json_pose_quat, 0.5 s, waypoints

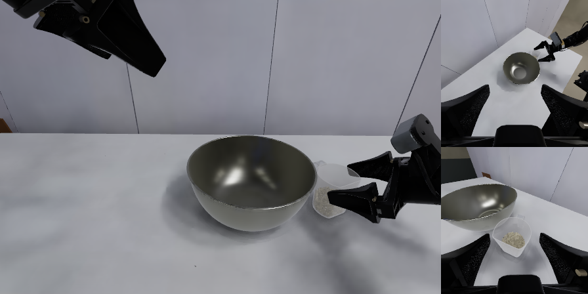R 354 -219 66, 57 69 -44, 77 -64 -1, 97. L 279 96 287, 48 -52 -71, -73 -68 0, 99. Camera 13 -3 327, 87 0 -50, 1 -100 1
{"right": {"position": [0.354, -0.219, 0.066], "rotation": [0.229, -0.771, -0.355, -0.477], "gripper": 0.097}, "left": {"position": [0.279, 0.096, 0.287], "rotation": [0.153, 0.848, -0.370, 0.347], "gripper": 0.099}}

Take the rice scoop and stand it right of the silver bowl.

{"right": {"position": [0.340, -0.249, 0.142], "rotation": [0.155, -0.817, -0.235, -0.503], "gripper": 0.100}, "left": {"position": [0.279, 0.096, 0.286], "gripper": 0.100}}
